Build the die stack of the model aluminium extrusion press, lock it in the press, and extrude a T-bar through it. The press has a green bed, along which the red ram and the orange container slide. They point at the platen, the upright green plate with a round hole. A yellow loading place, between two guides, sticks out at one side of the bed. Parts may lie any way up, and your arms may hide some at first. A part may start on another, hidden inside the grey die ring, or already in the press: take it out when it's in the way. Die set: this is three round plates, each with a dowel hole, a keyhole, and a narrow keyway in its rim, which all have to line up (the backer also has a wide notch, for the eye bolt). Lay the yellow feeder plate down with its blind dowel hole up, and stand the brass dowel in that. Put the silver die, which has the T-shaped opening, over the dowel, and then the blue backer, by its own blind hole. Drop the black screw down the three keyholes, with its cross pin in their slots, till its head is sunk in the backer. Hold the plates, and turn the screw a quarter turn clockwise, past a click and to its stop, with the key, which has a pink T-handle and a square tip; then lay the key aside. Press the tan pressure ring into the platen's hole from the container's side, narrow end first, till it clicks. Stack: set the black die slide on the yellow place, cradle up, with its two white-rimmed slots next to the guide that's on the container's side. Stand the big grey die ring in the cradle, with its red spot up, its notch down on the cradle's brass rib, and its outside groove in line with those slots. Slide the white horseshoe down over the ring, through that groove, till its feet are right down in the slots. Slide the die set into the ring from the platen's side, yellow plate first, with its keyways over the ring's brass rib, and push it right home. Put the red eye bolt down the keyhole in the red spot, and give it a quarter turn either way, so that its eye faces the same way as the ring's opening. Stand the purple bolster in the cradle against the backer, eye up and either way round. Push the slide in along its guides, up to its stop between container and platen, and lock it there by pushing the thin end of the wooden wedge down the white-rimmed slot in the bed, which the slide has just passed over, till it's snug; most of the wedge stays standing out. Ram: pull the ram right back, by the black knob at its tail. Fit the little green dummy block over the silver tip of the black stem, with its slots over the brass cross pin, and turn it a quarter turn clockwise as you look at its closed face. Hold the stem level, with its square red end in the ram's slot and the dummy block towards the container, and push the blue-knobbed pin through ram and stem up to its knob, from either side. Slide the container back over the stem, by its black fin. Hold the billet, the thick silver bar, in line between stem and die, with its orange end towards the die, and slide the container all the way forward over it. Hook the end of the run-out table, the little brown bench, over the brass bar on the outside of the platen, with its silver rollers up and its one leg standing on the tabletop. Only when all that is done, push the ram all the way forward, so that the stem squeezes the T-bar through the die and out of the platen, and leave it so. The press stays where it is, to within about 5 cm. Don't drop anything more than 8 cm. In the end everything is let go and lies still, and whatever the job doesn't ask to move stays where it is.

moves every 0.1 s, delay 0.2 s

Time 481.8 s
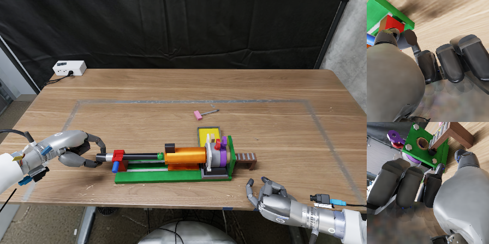C548 R554648324485515598599506514028e620568219 L432639342542591500500500600025e396591222

L501500500500500500494
L501500500500500500494
L501500500500500500504
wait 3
L504500500
L508500500
L509500500
L509500500
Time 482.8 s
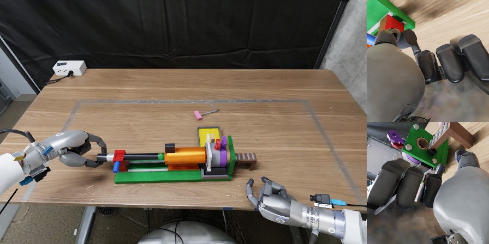C548 R554648324485515598599506514028e620568219 L434639342542591500500500600024e397591222

L510500500
L510499500
L510499500
L511500500
L511500500
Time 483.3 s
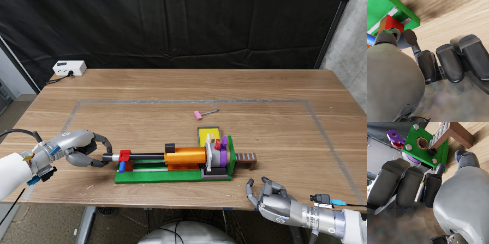C548 R554648324485515598599506514028e620568219 L438639342542591500500500600024e398592221

L511500500
L511500500
L511500500
L511500500
L512500500
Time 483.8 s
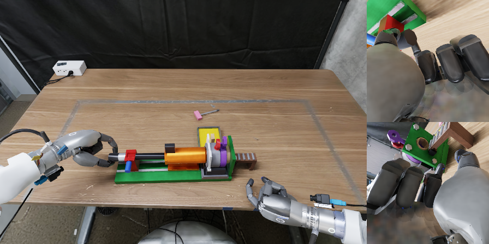C548 R554648324485515598599506514028e620568219 L442639342542591500500500600024e400593221

L512500500
L511500500
L511500500
L511500500
L511500500
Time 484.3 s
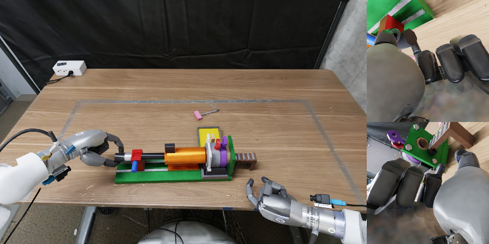C548 R554648324485515598599506514028e620568219 L447639342542591500499500600024e401595220

L511500500
L511500500
L512500500
L512500500
L511500500
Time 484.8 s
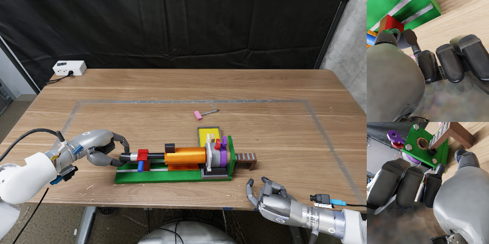C548 R554648324485515598599506514028e620568219 L452639342542591500499500600024e403596220

L511500500
L511500500
L511500500
L511500500
L511500500
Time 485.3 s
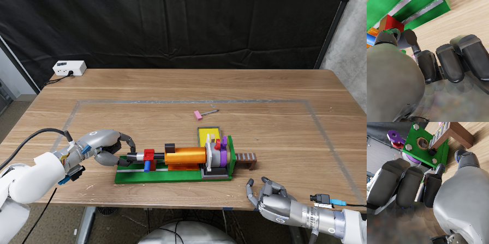C548 R554648324485515598599506514028e620568219 L457639342542591500499500600024e405597220

L511500500
L511500500
L510500500
L508500500
L507500500
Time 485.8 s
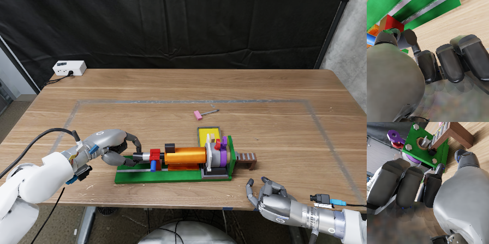C548 R554648324485515598599506514028e620568219 L461639342542591500499500600024e407598220

L507500500
L506500500
L505500500
L505500500
L505500500
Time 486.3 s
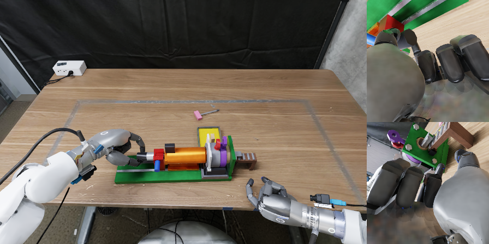C548 R554648324485515598599506514028e620568219 L464639342542591500499500600024e408599220

L503500500
L503500500
L503500500
L503500500
L503500500
L503500500
L503500500
L503500500
L503500500500500499521
L503500500500500499521
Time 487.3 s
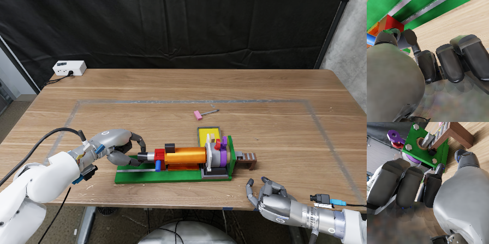C548 R554648324485515598599506514028e620568219 L465639342542591500499500600024e408599220

L502500500500500500510
hold
hold
hold
hold
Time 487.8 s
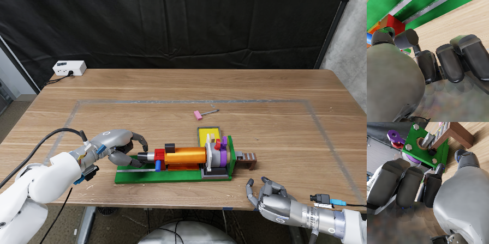C548 R554648324485515598599506514028e620568219 L466640342542591500499500600039e409599220

L498492500
L496485500
L490477500
L486473500
L478474500
L473476500
L469478500
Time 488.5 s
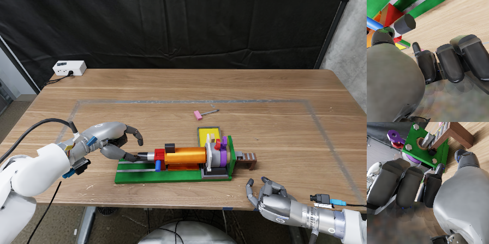C548 R554648324485515598599506514028e620568219 L462630342543590500500500600039e407598220

L469478500
L481488500
L492497500
hold
hold
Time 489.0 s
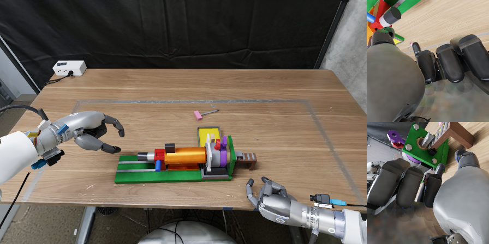C548 R554648324485515598599506514028e620568219 L451620342542591501499500600039e402595221

hold
hold
hold
hold
hold
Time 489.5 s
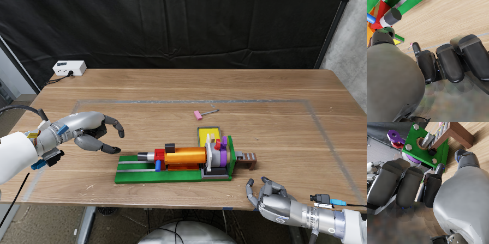C548 R554648324485515598599506514028e620568219 L451621342542591500499500600039e402595220

hold
hold
hold
hold
hold
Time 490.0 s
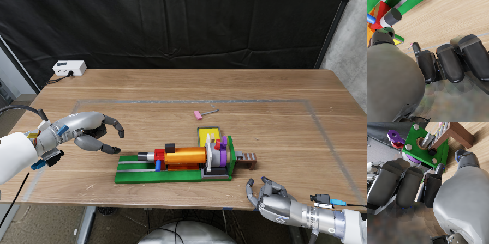C548 R554648324485515598599506514028e620568219 L451621342542591500499500600039e402595220

hold
hold
hold
hold
hold
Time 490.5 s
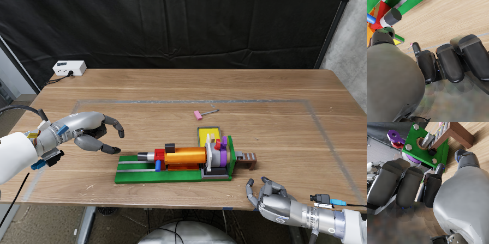C548 R554648324485515598599506514028e620568219 L451621342542591500499500600039e402595220

done
